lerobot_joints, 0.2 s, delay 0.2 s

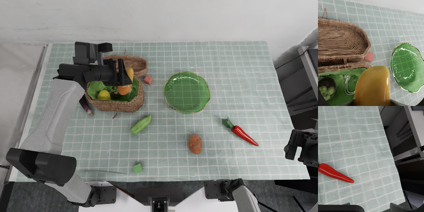R joints -53 63 70 -63 -8 -38, 145 -495 208, 45 -35 -82, -27 -93 25, 74. L joints -10 116 112 -50 24 -10, 462 139 179, 45 -50 -74, -25 -87 43, 55. Camera 149 0 755, 33 -1 -94, -4 -100 0
{"right_j1.pos": -52.9, "right_j2.pos": 63.1, "right_j3.pos": 69.6, "right_j4.pos": -63.1, "right_j5.pos": -8.2, "right_j6.pos": -38.4, "right_grip.pos": 99, "left_j1.pos": -10.1, "left_j2.pos": 116.3, "left_j3.pos": 112.1, "left_j4.pos": -49.8, "left_j5.pos": 24.2, "left_j6.pos": -10.2, "left_grip.pos": 75}

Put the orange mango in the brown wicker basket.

{"right_j1.pos": -52.9, "right_j2.pos": 63.1, "right_j3.pos": 69.6, "right_j4.pos": -63.1, "right_j5.pos": -8.2, "right_j6.pos": -38.4, "right_grip.pos": 100, "left_j1.pos": -8.9, "left_j2.pos": 119.7, "left_j3.pos": 101.3, "left_j4.pos": -40.3, "left_j5.pos": 26.1, "left_j6.pos": -8.1, "left_grip.pos": 20}
